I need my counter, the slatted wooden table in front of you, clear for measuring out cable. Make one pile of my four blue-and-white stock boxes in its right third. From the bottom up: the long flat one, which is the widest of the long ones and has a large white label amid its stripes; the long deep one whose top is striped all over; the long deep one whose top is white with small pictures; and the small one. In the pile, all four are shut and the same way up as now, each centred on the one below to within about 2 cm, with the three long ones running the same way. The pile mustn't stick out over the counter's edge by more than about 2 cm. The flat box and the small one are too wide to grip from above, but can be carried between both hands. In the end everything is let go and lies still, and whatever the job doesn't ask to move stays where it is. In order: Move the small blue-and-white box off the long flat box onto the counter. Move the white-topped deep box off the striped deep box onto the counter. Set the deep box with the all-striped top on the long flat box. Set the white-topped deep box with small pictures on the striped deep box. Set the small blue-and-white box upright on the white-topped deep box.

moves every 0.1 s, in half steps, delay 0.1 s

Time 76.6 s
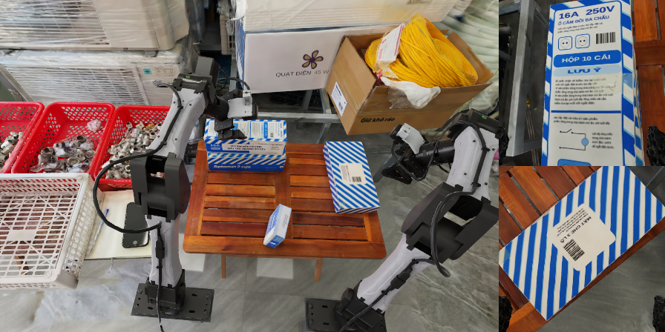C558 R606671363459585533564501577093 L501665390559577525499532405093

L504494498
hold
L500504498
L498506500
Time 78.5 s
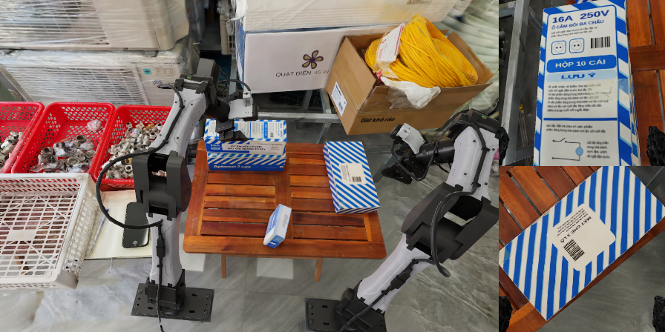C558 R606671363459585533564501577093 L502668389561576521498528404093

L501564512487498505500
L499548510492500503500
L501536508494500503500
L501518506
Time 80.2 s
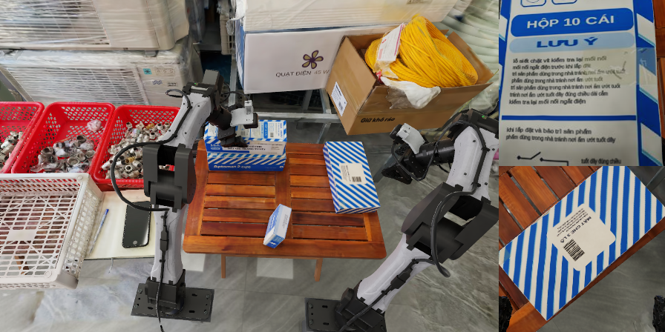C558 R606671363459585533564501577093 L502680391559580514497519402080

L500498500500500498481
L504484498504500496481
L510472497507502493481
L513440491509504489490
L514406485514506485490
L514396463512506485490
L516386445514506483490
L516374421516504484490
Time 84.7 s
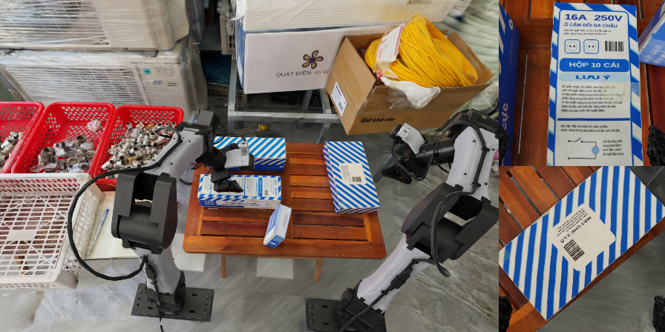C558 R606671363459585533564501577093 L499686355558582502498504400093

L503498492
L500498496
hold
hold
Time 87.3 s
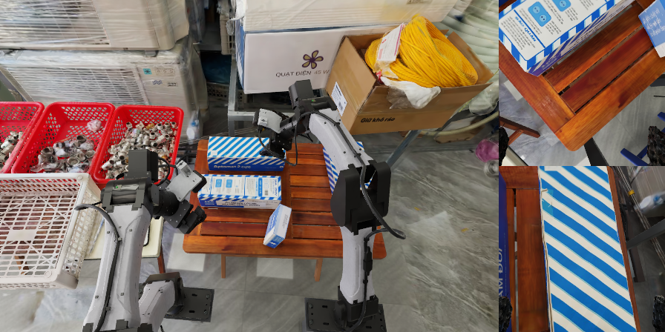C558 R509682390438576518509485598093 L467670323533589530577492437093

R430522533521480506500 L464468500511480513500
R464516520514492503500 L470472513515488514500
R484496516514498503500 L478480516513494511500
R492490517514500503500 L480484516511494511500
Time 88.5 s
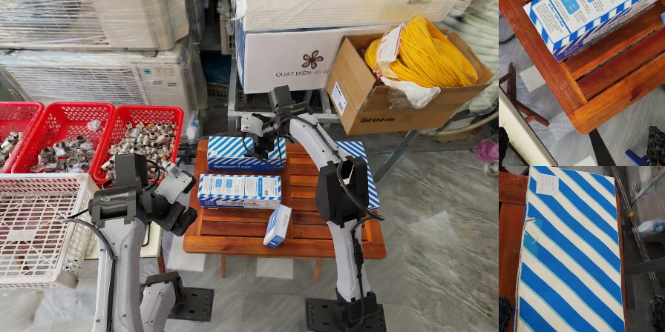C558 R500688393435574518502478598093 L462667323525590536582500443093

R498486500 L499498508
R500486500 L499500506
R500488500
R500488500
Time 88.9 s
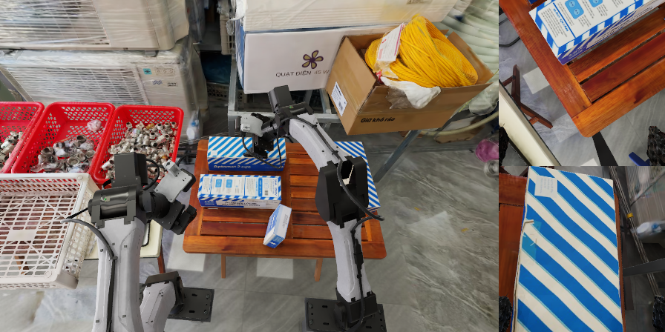C558 R500688393435574518502478598093 L462666324525589538582502443093

R500488500
R500492500
R500496500
hold
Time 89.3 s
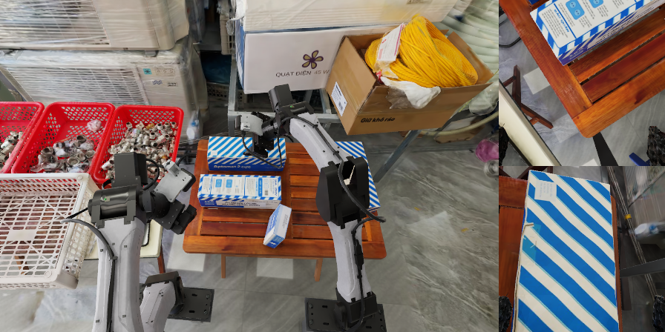C558 R500687393434573519502477597093 L462666324525589538582502443093

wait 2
R500506496
R501512494498500498500
R501512494
R501512494
R502514496
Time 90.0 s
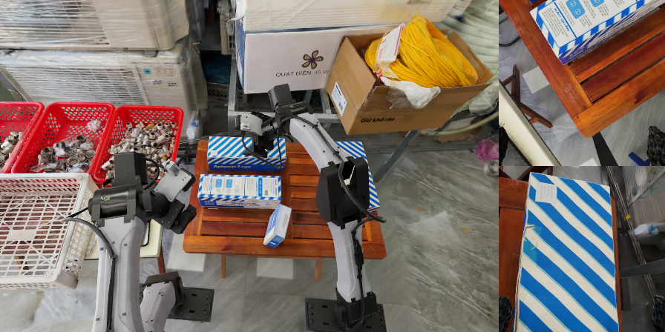C558 R500686393434573519502477597093 L462666324525589538583501444093

R504514496
R504514496
R504512498
R502506500
hold
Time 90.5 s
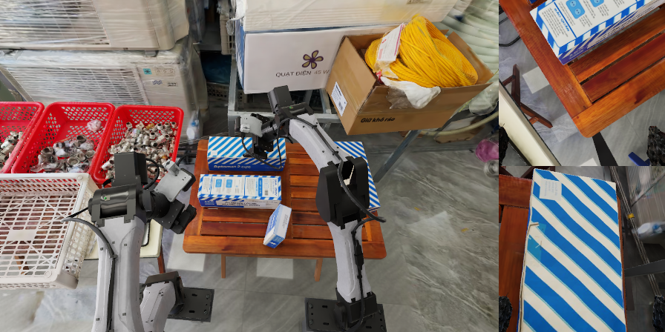C558 R500688392435574518501478598093 L462666324525589538583501444093

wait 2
R502514500496500498500
R502528500494500497500
R502544498490500497500
R502558498488500495500
R502574500485500494500
R504590500483500494500
R504598502481500494500
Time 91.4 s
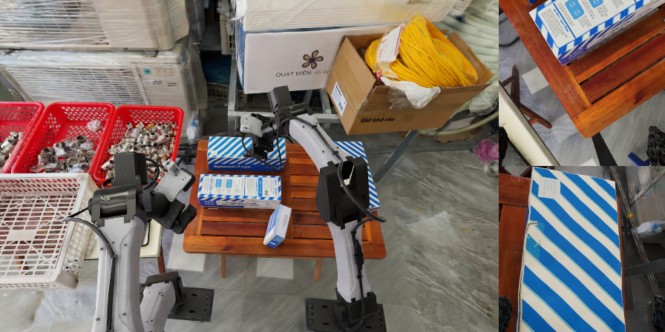C558 R500689392435574517502478598093 L462666324525589538582501443093

R504596504481500494500
R504574504485500494500
R501554506488500497500
R504538504492500497500
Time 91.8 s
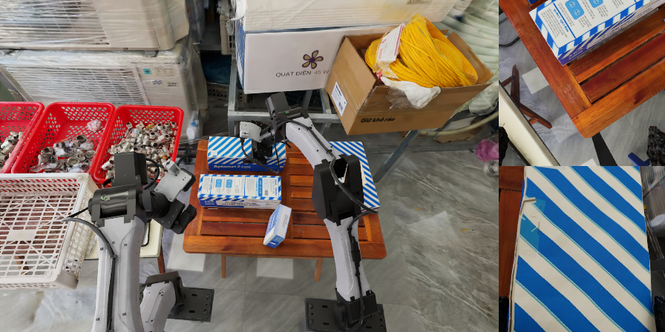C558 R500697392437576513501484599093 L462666324525589538582501443093

R504534502492500497500
R504538500490500497500
R504538500490500497500
R504536500490500497500
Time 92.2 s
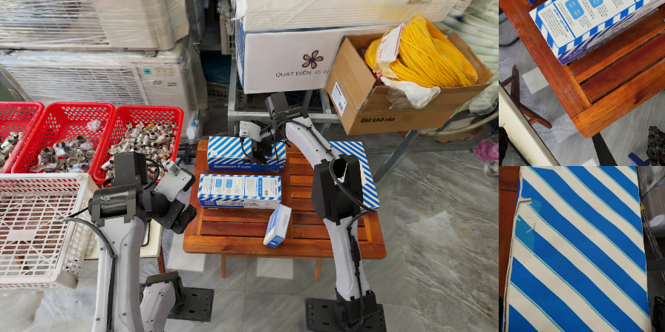C558 R500698393436576513501483599093 L462666324525589538582501443093

R505530494492500497500
R503518494494500497500
R502504496
hold
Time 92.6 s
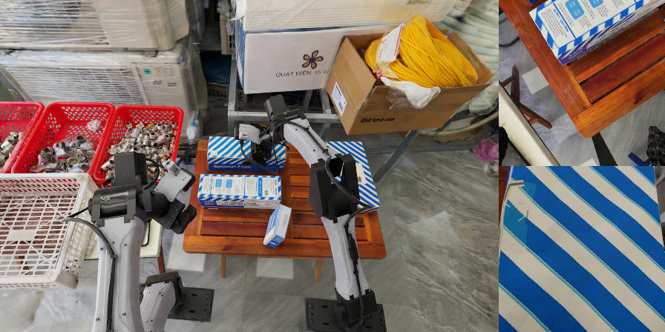C558 R500702393437577511501487599093 L462666324525589538582501443093

hold
hold
hold
R500500500500500500475
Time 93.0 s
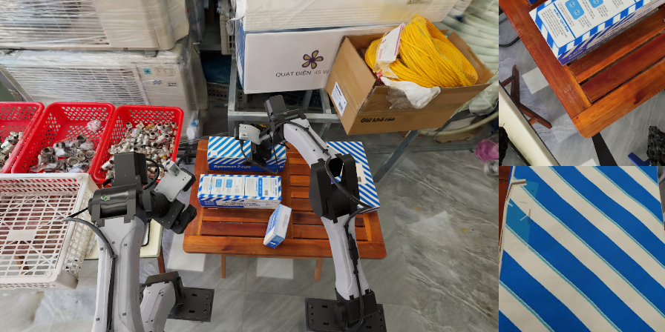C558 R500702392437577511501487599093 L462666324525589538582501443093

R500502500500500500475
R498502498500500500480
R500500498500500500480
R485446510513496513481
R472392521526492525490
R465324524535494534490
R461254528546496543490
R479246528542508543490
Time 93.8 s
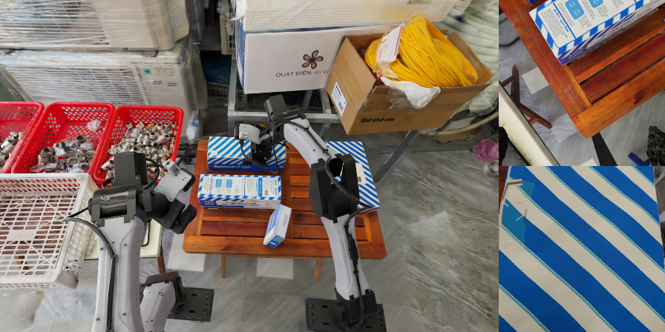C558 R500701393438577511502487599089 L462666324525589538582501443093

R495240530540518542490
R528214541546532543490
R559192549554546544490
R593184556558558544490
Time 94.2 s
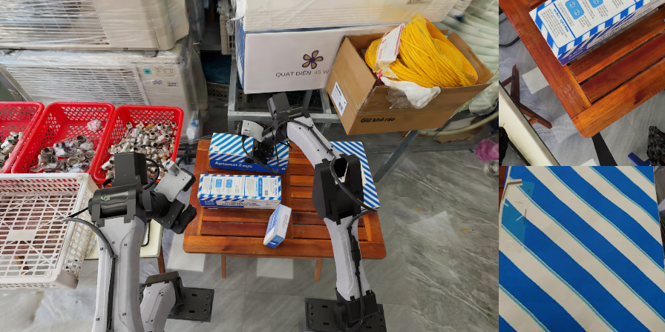C558 R504697392439578514514493599089 L462666324525589538582501443093

R614184564562566543490
R624196561566570541490
R627212552566570537490
R629232536567568535490
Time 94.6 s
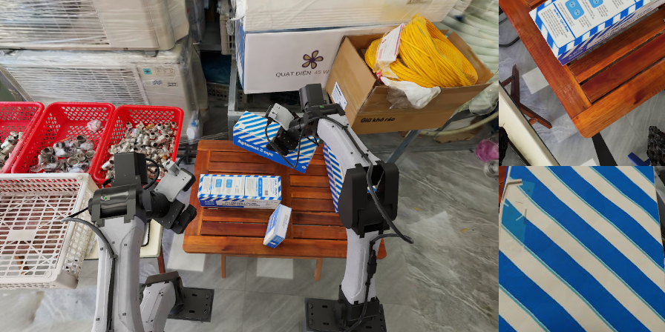C558 R527682394448577536549493587089 L462666324525589538582501443093

R628242526567568531490
R633250520571568530490
R639254519576568526490
R645260519582568521490
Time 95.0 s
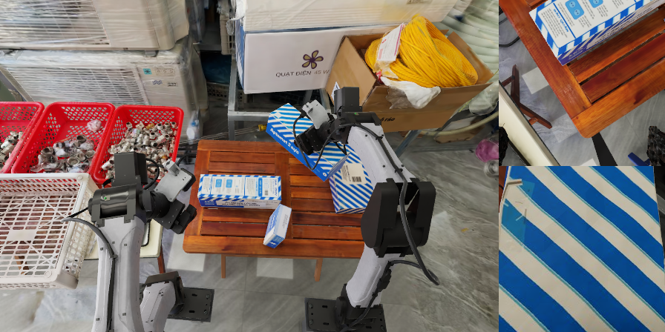C558 R555676388466579552581497558089 L462666324525589538582501443093

R652264522585570517490
R648276526587566511490
R644286529590564508490
R615304536590552502490
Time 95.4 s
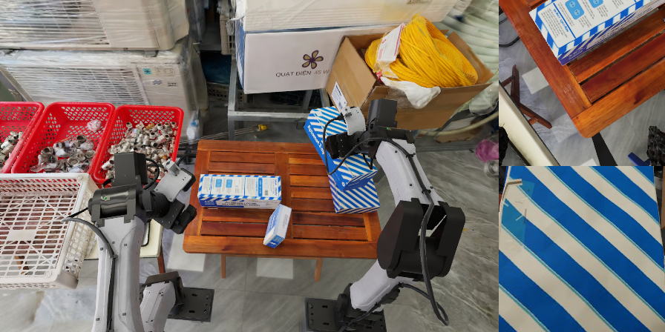C558 R579675381486578561597499524089 L462666324525589538582501443093

R592316544589542497490
R561318555587526491490
R540316563586514489490
R526314573586502485490
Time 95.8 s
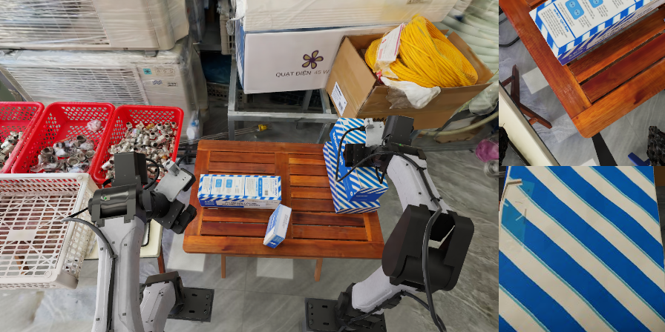C558 R590682376497579561600500505089 L462666324525589538582501443093

R522318581586496483490
R521328585586496483490
R523342585582496485490
R522358579576496486490
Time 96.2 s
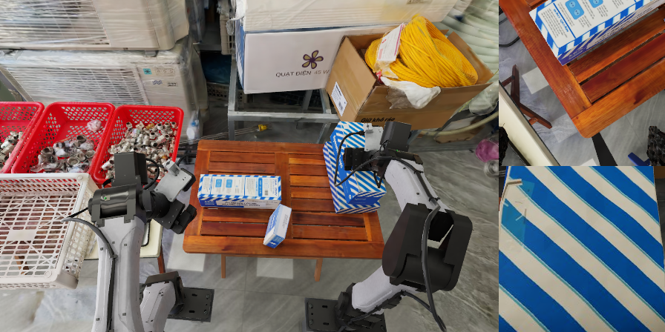C558 R591687376499578562600499503089 L462666324525589538582501443093

R518372576568494487490
R514406560551496489490
R509444543535496494490
R504492515516498498490
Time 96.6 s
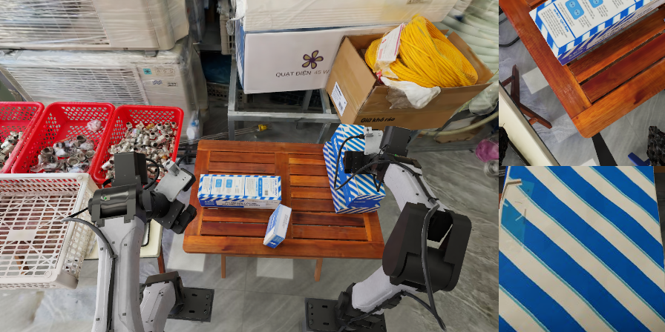C558 R592688375499578563600499503089 L462666324525589538582501443093

R501538488496500502490
R507532489496502498514
R515524490497504494506
R515504488499504474505
R521464492507506450500
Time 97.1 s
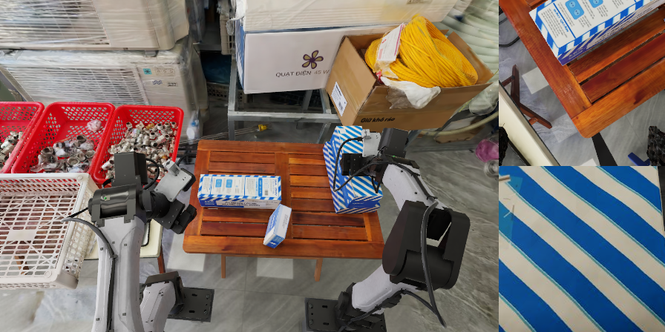C558 R591691374497580561600500504094 L462666324525589538582501443093

R513444491508506445500
R509432491510506447500
R497424494512504467500
R488424495510506485500
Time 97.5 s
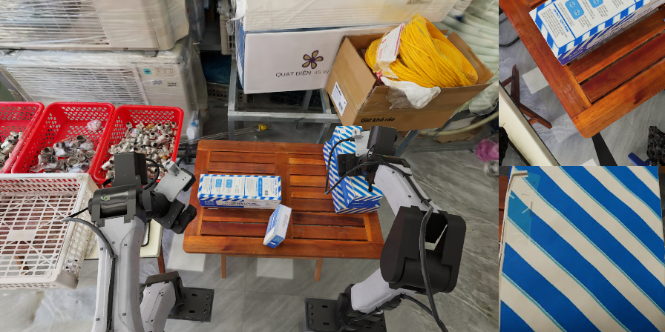C558 R590687373514579559598479504094 L462666324525589538582501443093

R488410497511504493500
R490394501513500495500
R497396510517500496500
R504410519517500496500
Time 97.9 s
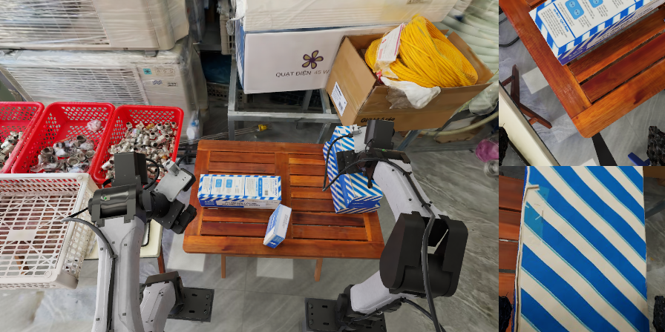C558 R589681373516580558597477505094 L462666324525589538582501443093

R505438513514502498500
R505456507510502497500
R504468504510502497500
R503466506510502497500
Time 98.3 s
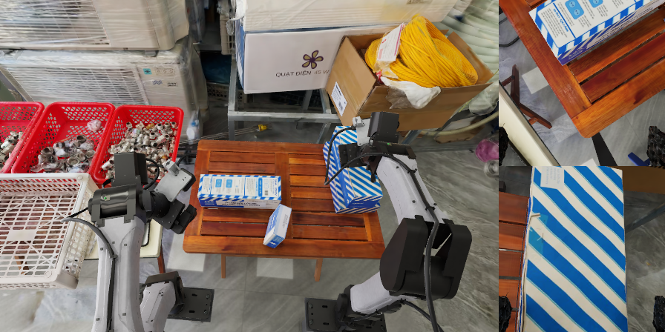C558 R589676374516579559597477504094 L462666324525589538582501443093

R505464509512502497500
R505464509512502497500
R505464509512502497500
R503466508512500497500
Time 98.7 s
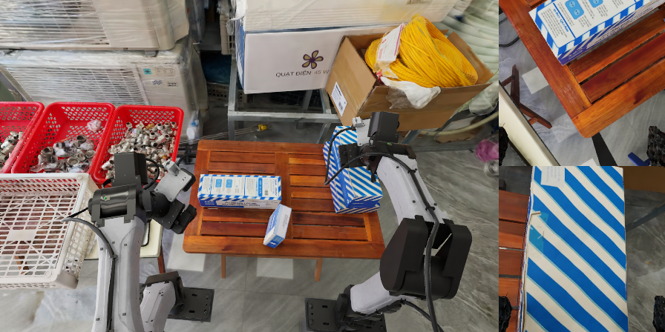C558 R589676374516579559597477504094 L462666324525589538582501443093

R503470508510502497500
R503476508510502497500
R503486508506500499500
R503494506
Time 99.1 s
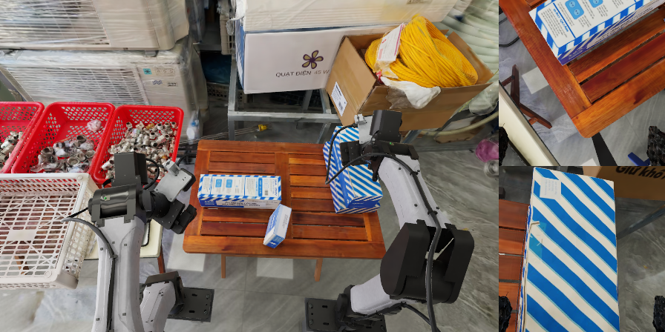C558 R589672374517577562597476503094 L462666324525589538582501443093

R502500504
hold
hold
hold
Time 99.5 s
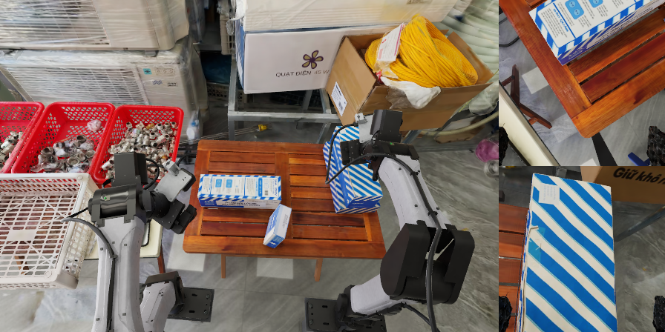C558 R590672375517576563597476503094 L462666324525589538582501443093

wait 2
R479510490496490500500
R460516482492482499500
R425520470488466499500
R396526457484454500500
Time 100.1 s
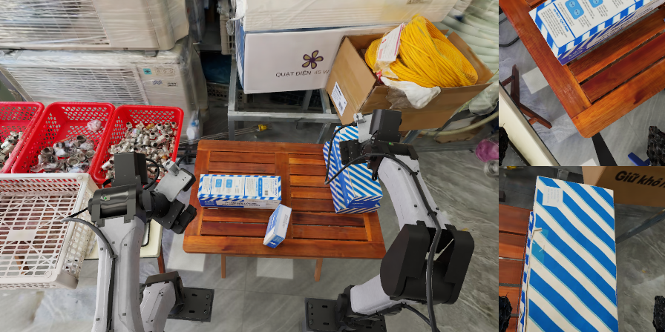C558 R588671375516575564597474506094 L462666324525589538582501443093

R367532442480442502500
R352538432476434501500
R342534431476430501500
R340530433478426500500
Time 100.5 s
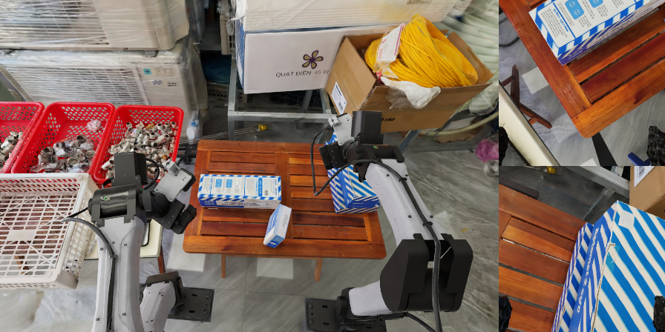C558 R569669373500575566591473531094 L462666324525589538582501443093

R342540435474426499500
R344546437472426499500
R344546439474426499500
R343550441474424499500
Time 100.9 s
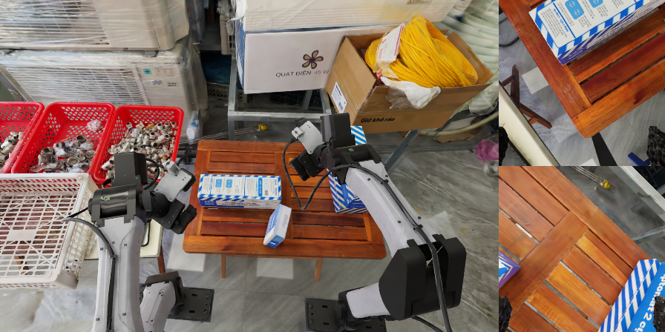C558 R544670368479578558573473563094 L462666324525589538582501443093

R346558435472424497500
R348558434472422495500
R352562434474422495500
R356568434474422497500
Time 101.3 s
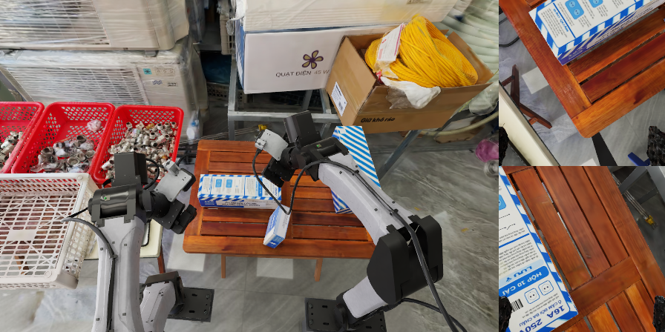C558 R515673363459582541541476588094 L462666324525589538582501443093

R380584441476428497500
R401594449478434498500
R446586456478454496500
R476568463480468496500
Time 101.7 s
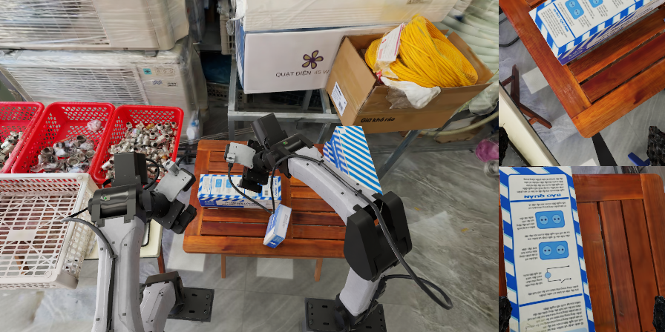C558 R499682360451584525514480597094 L462666324525589538582501443093

R491542469484480498500
R495530471486486501500
R497530474484490500500
R497530474484492500500
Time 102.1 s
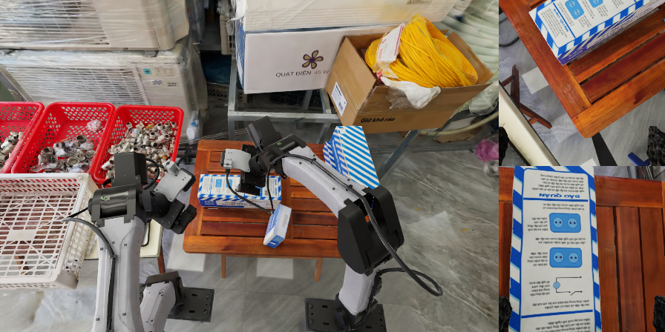C558 R497685359450584521506480598094 L462666324525589538582501443093

R497532474482492498500
R497532474482494498500
R501530476484494498500
R502524480486496497500
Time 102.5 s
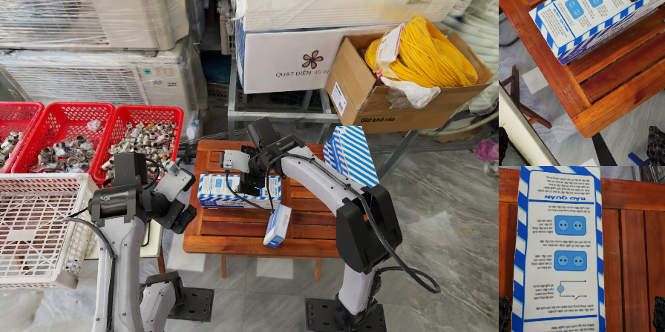C558 R496686358449585517504482598094 L462666324525589538582501443093

R504514484490498497500
R503508488494500497500
R503504494
hold
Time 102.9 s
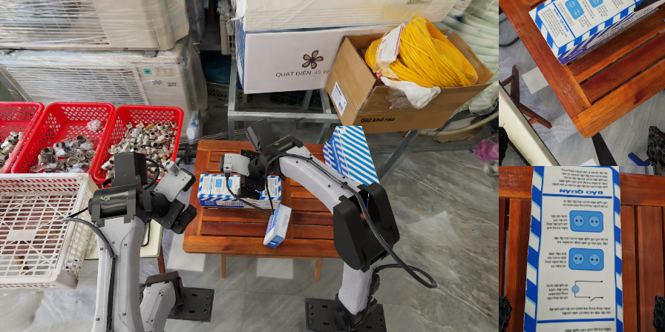C558 R496689356450586513503487599094 L462666324525589538582501443093

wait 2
R502516500496500498500
R502530498494500495500
R502548498489500493500
R502560496487500493500
R504562498487500491500
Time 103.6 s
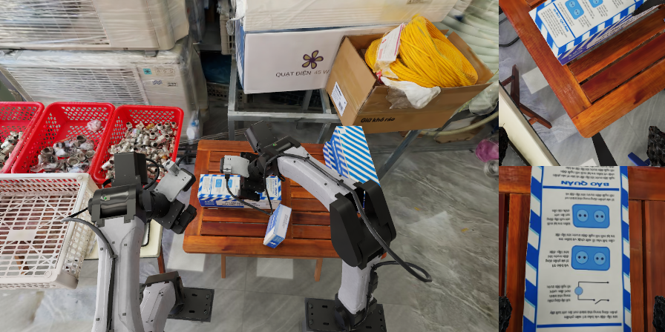C558 R496693356452587510503490600094 L462666324525589538582501443093

R504558500487500493500
R504548502489500493500
R504540504490500495500
R501520508
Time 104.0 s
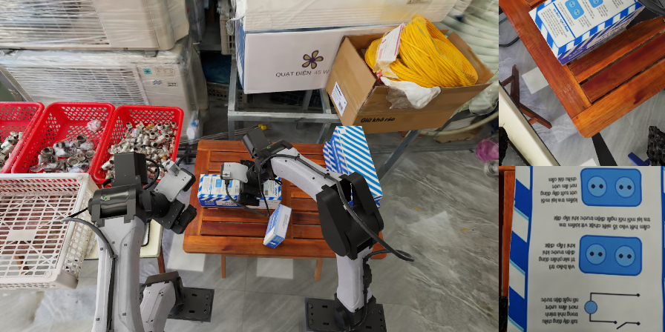C558 R497703355456590503502498600094 L462666324525589538582501443093

R499506508
R497498506
R500498504
R500498504
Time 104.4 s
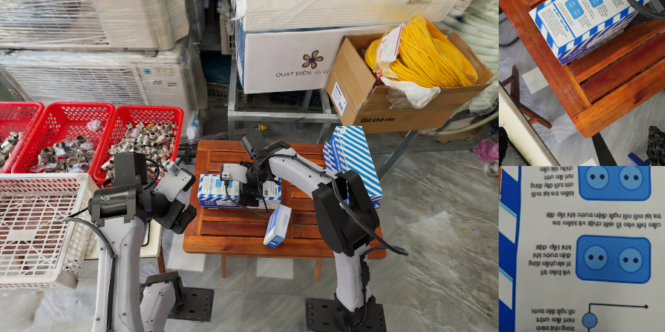C558 R497705355457590502502499600094 L462666324525589538582501443093

R500498504
R500498504
hold
hold
R502504500
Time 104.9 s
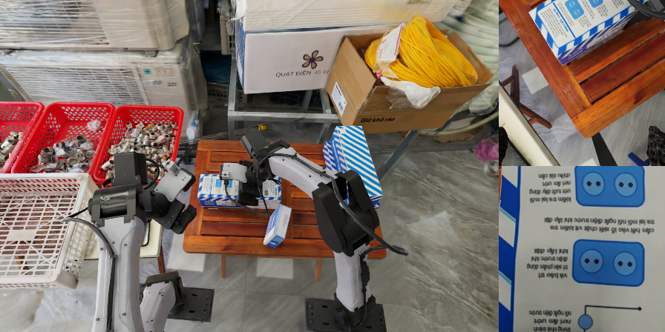C558 R496704355456590502502499600094 L462666324525589538582501443093

hold
hold
hold
hold
R502500502500500500465
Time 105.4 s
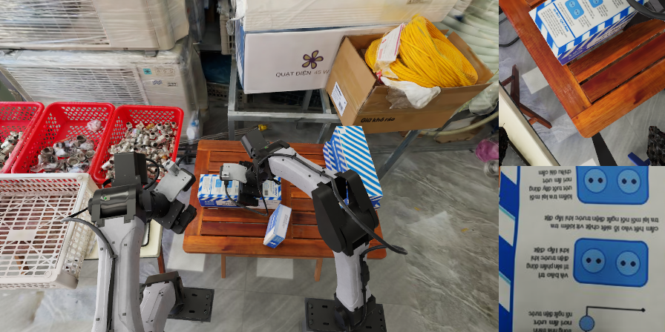C558 R497705355456590501502499600094 L462666324525589538582501443093

R502502502500500500465
R500500498500500500479
R500498498500500500483
R494486501504500504483
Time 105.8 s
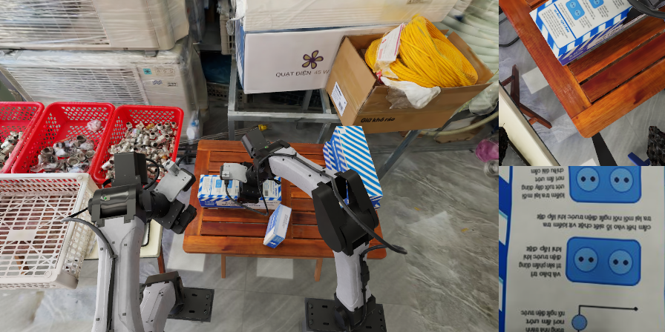C558 R497705356456590501502499600076 L462666324525589538582501443093

R487474505505498507483
R489442505507498511490
R491410507511498513490
R504388515511504513490
R516368522512508515490
R538348540516530516490
R556328556521550514490
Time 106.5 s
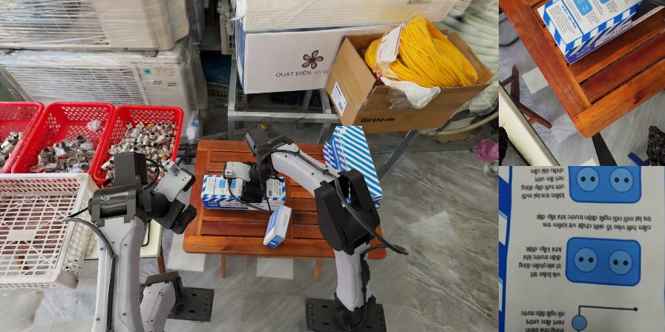C558 R501703355459591497505505600076 L462666324525589538582501443093

R575306566525564515490
R589294572527574515490
R599294569529576515490
R608302562527578513490
